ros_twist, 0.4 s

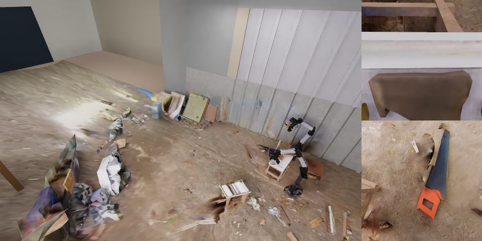R 275 -314 305, 46 -1 -89, -2 -100 0, 94. L 403 250 32, -7 -16 -99, 93 -36 -1, 83. Camera 1019 2453 2089, 32 -75 -58, -92 -39 0

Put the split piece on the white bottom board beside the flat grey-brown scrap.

right_twist: {linear: {x: 0.000, y: 0.000, z: 0.000}, angular: {x: 0.00, y: 0.00, z: 0.00}}
right_gripper: {position: 0.094}
left_twist: {linear: {x: -0.001, y: 0.014, z: 0.068}, angular: {x: 0.01, y: 0.00, z: -0.02}}
left_gripper: {position: 0.080}
